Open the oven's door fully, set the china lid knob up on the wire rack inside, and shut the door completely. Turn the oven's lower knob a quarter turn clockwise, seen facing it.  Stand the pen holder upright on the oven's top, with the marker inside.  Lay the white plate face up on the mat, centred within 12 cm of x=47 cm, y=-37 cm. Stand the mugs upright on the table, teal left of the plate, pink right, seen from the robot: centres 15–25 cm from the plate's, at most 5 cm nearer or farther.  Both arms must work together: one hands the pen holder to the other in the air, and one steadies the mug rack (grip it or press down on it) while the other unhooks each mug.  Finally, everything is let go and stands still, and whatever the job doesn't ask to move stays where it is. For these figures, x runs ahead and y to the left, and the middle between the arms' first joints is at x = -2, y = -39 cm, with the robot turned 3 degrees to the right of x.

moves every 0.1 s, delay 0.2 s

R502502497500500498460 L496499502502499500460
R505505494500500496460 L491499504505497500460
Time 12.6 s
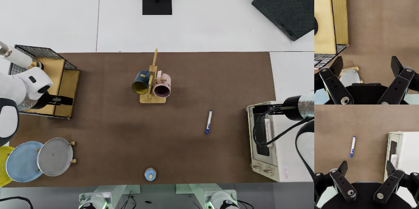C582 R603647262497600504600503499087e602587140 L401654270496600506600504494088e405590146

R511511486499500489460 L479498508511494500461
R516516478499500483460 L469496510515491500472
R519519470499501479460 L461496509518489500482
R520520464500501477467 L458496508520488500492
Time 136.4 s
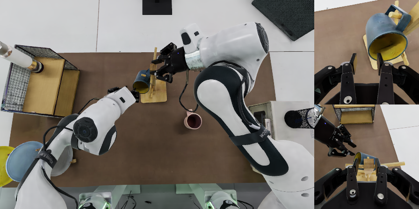C582 R494642303431572508513501599040e588614188 L469677292518581555597494477040e417593152

R498500504 L509516520
R498499504 L508510518
R498499504 L507505517
R498499504501500502460 L506503515
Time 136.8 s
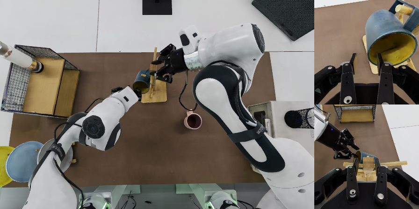C582 R494643303431572508512501599040e588614189 L470683294518581556597493479040e420595156

R498500503501500502460 L505502513
R498500502500500502461 L505502512
R498500500500500502471 L505502512
R498500500500500502474 L505502512
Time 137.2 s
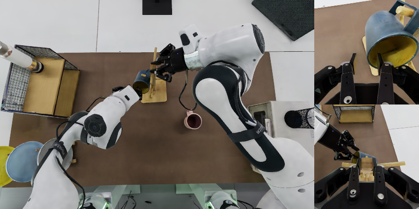C582 R493643304431572509513499599025e588614189 L470683295518581556597493479040e420595157

R498500500500500501474 L504502511
R498500500500500501474 L502502508
L499501505
L498500502
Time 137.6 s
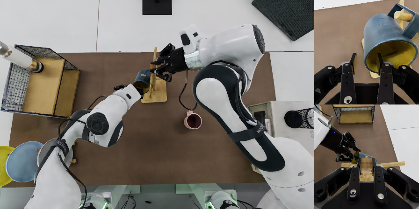C582 R493643304430571509513499599025e588614189 L472683297517580557598494479040e421596158

L498499500
L499498498
L499499497499500500460
L499499497499500500460
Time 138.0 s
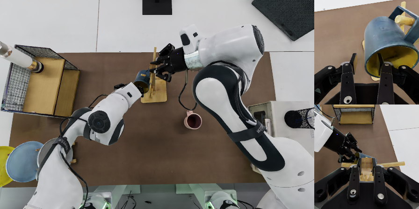C582 R493643304430571509513499599025e588614189 L472683299517580558598494480040e422597159

L499499497499500500464
L499499497499500500475
L499499497499500500485
L499502495499500500491
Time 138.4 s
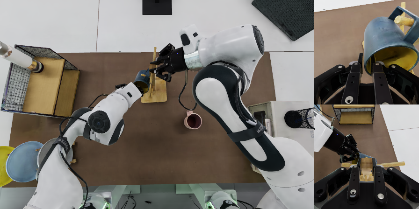C582 R493643304430571509512499599025e588614189 L472683299517580558598494480010e422597159

L500505494498501501492
L500505493498501501492
L500505493498501501492
L500505493
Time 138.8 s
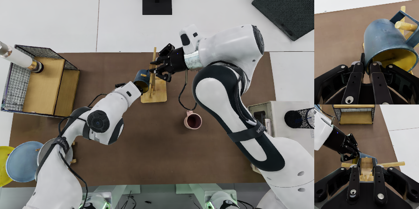C582 R493643304430571509512499599025e588614189 L471682299517580558598494480008e422597159

L500505494
L500505494
L501504494
R501502500 L500504494
R501502500 L500503494
R501502500 L499500494
R501502500 L498497494
R501502500 L497494494
R501502500 L495491494
R502502500 L488488496
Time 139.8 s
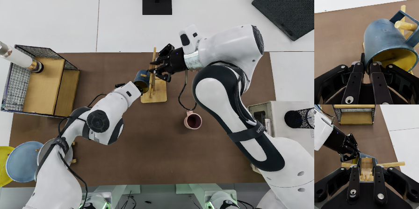C582 R492643304430571509512500599025e588614189 L471682299516580557598494480008e422596159

R502502501 L481486498
R503503501 L475485500
R503503501 L472485502
R503502501 L472487503
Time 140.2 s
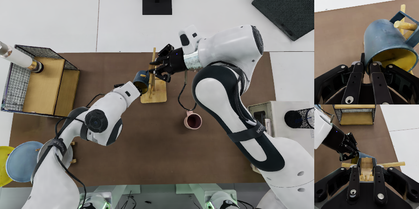C582 R492643304429570509512500599025e588614189 L469680298516581556598495479008e421596158

R503502501 L475488504
R504502502 L478490504
R504502502 L479490505
R504502502 L480491505
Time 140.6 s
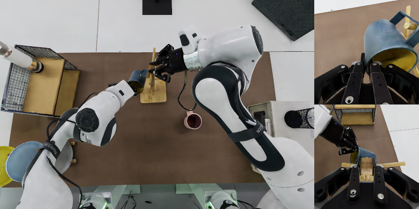C582 R492643304429570509512500599025e588614189 L464678298516582556598495479008e419595156

R504502502 L481491505
R504502502 L482491505
R504502502 L482492505
R504502502 L483492505
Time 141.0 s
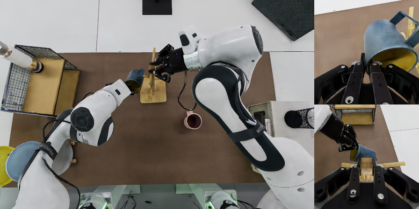C582 R492643304429570509512500599025e588614189 L462677298516582555598495479008e418594156

R504502502 L485493504
R503502502 L487494504
R503502502 L488494504
R503502501 L488494504
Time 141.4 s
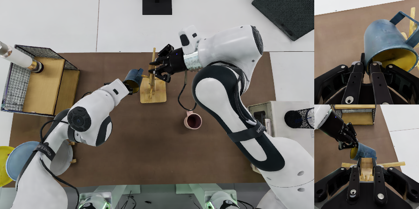C582 R492643304429570509512500599025e588614189 L461676298516582555598495479008e417594155

R503502501 L488495504
R503502501 L490495504
R502502501 L494494504502499498492
R501502500 L499491504503500498492
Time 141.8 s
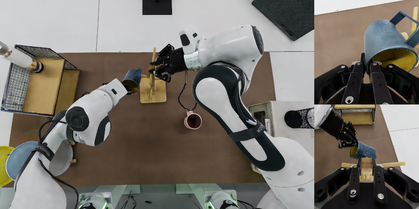C582 R493643304429570509513500599025e588614189 L458677298515582555598495479008e417594155

R501502500 L503491504503500498492
R501502500 L504494504
R501502500 L504497503
R501502500 L503500503
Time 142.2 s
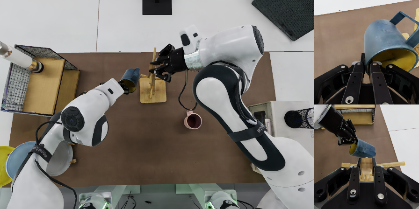C582 R493643304429570509513500599025e588614189 L457675299516581556598494480008e416593155

R501502500 L501501502
R501502500 L500502502
R501502500 L499502502
R501502500 L500501502
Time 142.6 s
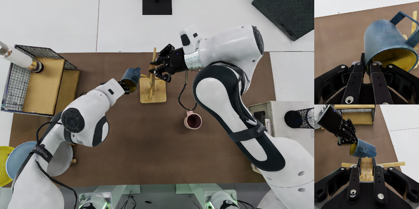C582 R493643304429570509513500599025e588614189 L458675299517580557598494479008e416593154

R501502500 L500501502
R501502501
R501502501
R501502501
R501502501
R501502501
R501502501
R501502501
R501502501
R501502501
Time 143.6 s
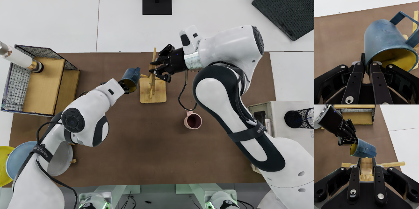C582 R493643304430570509513500599025e588614189 L457675299517580557598494480008e416593155

R501502501 L495500498498500501492
R501502501 L490502494495500501492
R501502501 L478505486490500503492
R501502501 L467508478485500504492
R501502501 L468505477486500503492
R501502501 L464502473484500503492
R501502501 L462503469483501504492
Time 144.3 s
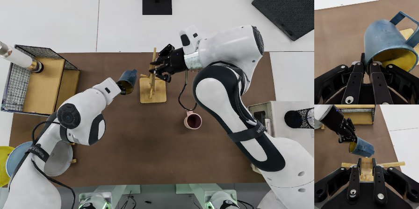C582 R493643304430570509513500599025e588614189 L450679296514586549598495481008e415593154

L464502470483501504492
L464504467482501504492
R501502501 L465507464480500504492
R501502501 L472506468483500504492
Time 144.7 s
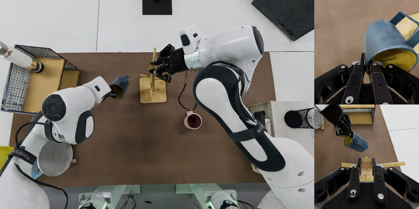C582 R493643304430570509513500599025e588614189 L440681290511593536598495481008e413592153

L477509464481500504492
R501502501 L481513459479500505492
L489517455476501506492
L495520455476501507492
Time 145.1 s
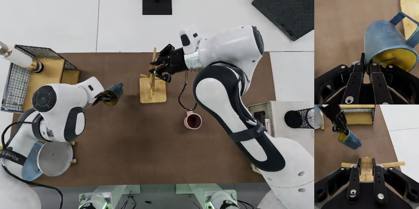C582 R493643304430570509513500599025e588614189 L434685280509598518598494482008e412592153

L497517465481500507492
L504518467482500508492
L509519465481499509492
L510518466482499509492
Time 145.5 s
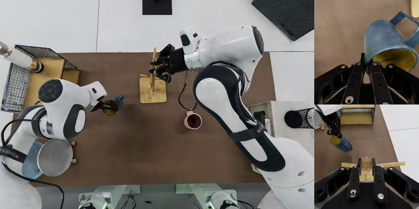C582 R493643304430570509513500599025e588614189 L435691269507600498598492482008e413593155

L509518469483499509492
L506517472484499508492
L503514475486499508492
L501511479488499508492
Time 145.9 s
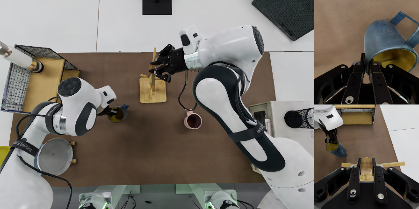C582 R493643304430570509513500599025e588614189 L440698260504598482598493482008e415595159

L499509485491498507492
L496507490494498506492
L495506493496499505492
L494505493497499505492
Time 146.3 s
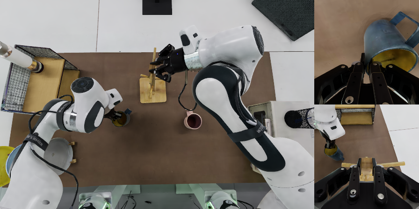C582 R493643304430570509513500599025e588614189 L442703256501597474598494482008e417597162

L494504494497499504492
L495504494497499504492
L495505495498499504492
L495504495498499504492
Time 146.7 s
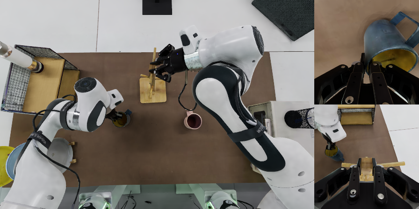C582 R493643304430570509513500599025e588614189 L442706255501596473598494483008e418598164

L495502496499499504492
L496500496499499504492
L496499497499499503492
L496498497499499503492
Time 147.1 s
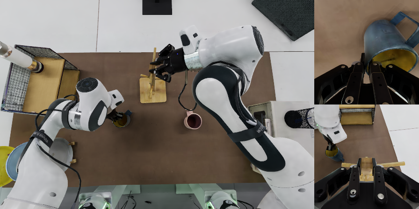C582 R493643304430570509513500599025e588614189 L442707255500596472598495483008e418599164

L496498497499499503492
R501502500500500499522 L496498497499499503527
R501502500500500499522 L496498497499499503527
R501502500500500499522 L496498497499500503525
R499497500500500500515 L496498497499500502515
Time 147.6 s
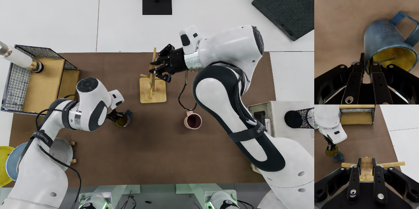C582 R493644304430571509513500599032e588614189 L442707255500596472599496484020e418599164

R495490498500499502506 L496498498500500501506
R494488498 L497499499
R495488498 L498499499
R496489498
